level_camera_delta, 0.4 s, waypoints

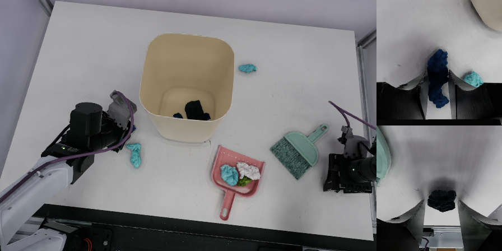R 452 733 21, 0 100 -2, 99 0 -10, 52. L -185 727 186, 39 75 54, 80 0 -60, 33. Camera 746, 1 96 28, 100 -2 0

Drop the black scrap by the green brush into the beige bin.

R500503503501500501483 L501505495498499502495
